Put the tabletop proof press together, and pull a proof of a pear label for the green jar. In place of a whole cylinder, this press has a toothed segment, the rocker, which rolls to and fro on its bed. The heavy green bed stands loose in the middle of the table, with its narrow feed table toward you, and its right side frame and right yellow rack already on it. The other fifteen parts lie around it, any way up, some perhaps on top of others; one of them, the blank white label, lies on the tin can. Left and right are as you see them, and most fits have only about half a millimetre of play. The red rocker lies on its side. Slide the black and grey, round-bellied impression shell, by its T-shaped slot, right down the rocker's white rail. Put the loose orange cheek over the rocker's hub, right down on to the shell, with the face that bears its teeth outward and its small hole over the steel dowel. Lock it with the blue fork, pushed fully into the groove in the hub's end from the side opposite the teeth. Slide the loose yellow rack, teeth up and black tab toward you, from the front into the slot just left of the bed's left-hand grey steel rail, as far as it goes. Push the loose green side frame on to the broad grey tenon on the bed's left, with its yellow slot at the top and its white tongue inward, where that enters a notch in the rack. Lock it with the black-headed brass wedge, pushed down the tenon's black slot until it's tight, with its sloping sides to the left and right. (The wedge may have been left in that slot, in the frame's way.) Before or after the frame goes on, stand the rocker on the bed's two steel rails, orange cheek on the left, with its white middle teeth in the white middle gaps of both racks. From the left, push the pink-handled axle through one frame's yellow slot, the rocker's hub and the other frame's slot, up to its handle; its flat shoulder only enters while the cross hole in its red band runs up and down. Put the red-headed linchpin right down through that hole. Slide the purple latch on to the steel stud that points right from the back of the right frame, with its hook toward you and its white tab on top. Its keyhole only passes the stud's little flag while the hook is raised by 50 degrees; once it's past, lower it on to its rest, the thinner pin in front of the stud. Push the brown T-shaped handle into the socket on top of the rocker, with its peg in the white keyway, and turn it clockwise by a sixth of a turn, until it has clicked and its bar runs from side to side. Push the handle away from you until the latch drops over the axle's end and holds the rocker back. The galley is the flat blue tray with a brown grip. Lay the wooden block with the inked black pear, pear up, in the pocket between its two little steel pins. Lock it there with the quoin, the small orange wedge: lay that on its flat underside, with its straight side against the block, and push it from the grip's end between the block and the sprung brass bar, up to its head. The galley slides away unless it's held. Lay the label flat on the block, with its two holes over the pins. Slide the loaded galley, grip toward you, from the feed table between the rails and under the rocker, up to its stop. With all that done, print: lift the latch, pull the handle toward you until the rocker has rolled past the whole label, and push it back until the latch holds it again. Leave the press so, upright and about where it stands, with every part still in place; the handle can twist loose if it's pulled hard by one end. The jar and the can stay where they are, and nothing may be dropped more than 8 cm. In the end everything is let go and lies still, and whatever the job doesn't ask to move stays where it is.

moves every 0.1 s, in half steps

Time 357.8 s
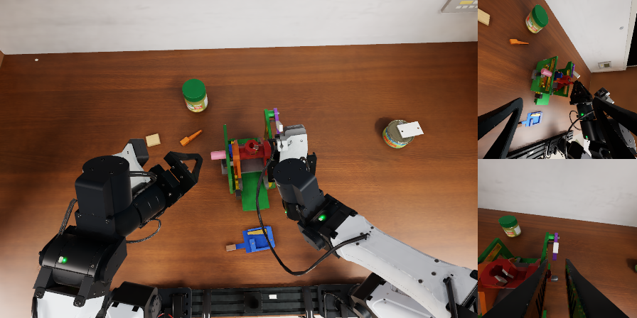C569 R528656320496537593599492508025 L476636294544561566561426528096

R498460481503502505500 L420534471497478526500
R496462486503504507500 L420536471495478527500
R495462494505504506500 L421538469495478527500
R495464498505504506500 L419538470492478526500
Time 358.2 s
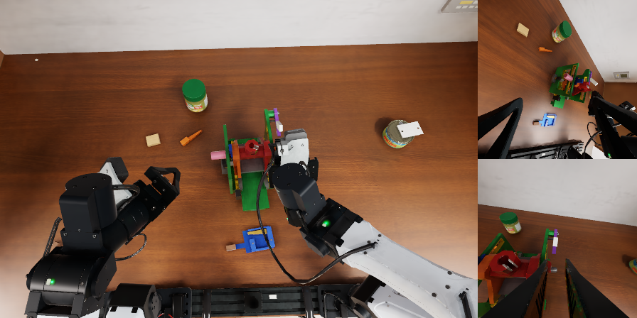C569 R528655316497540592599490508025 L464643289528568567564434540096

R494466501506502508500 L419538470492480526500
R493466503506502508500 L421538469492480526500
R494468505506502508500 L422538466490482527500
R494470505506502508500 L423538463490482527500
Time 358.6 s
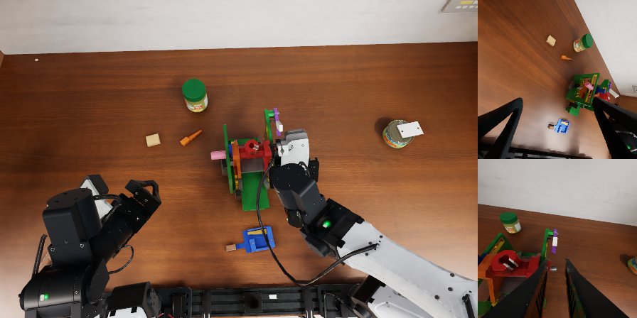C569 R529655316497540592599490508025 L451649284511574566564444553096

R494470505506502508500 L423538463490482527500
R494470505506502508500 L425540463490484527500
R493474503505502506500 L425540463489484527500
R496486502 L425540463487484528500
